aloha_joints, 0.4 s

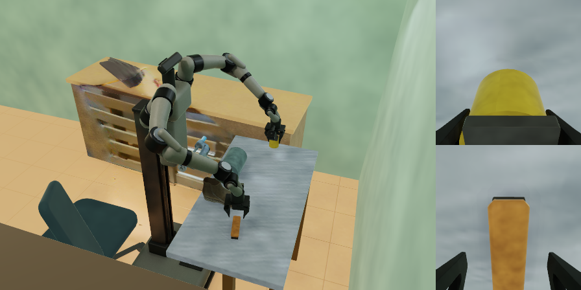R joints -55 64 -70 -98 -11 12 -61, 418 -300 63, -1 -1 -100, 98 21 -1, 59. L joints -69 55 -84 -84 6 18 -55, 447 305 78, 2 0 -100, -100 2 -2, 55. Camera 743 -1456 1250, -28 78 -56, 94 34 0
[-1.205, 0.959, -1.468, -1.469, 0.096, 0.306, -0.954, 0.61, -0.965, 1.119, -1.230, -1.706, -0.193, 0.214, -1.069, 0.66]

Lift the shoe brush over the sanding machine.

[-1.205, 0.961, -1.465, -1.465, 0.105, 0.307, -0.970, 0.49, -0.965, 1.119, -1.230, -1.706, -0.193, 0.214, -1.069, 0.66]
